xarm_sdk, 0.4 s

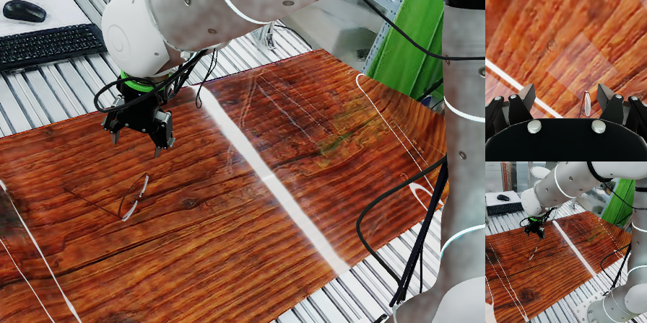R 606 96 68, 5 -1 -100, -72 -69 -3, 79. Camera -20 472 790, 49 -53 -69, -57 -80 22
arm.set_servo_cartesian([606.2, 96.0, 68.3, -178.3, -2.1, -46.2])
arm.set_gripper_position(836)

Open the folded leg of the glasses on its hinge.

arm.set_servo_cartesian([590.2, 112.2, 82.5, -183.8, -1.6, -47.0])
arm.set_gripper_position(212)
